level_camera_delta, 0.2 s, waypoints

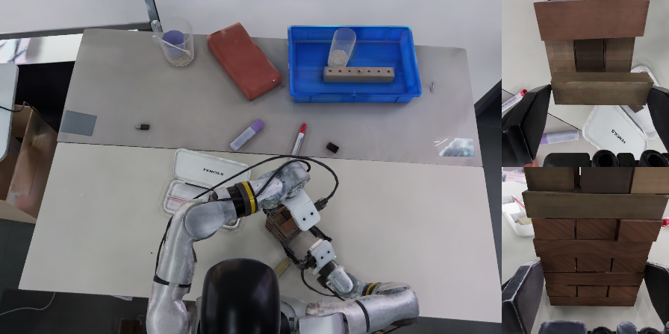R 103 1050 241, -63 15 76, 77 2 64, 70. L 64 928 281, -4 100 0, -80 -3 -60, 69. Camera 1086, 0 93 37, 100 0 0

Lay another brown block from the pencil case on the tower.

R500500500500500500487 L509497496498494495488
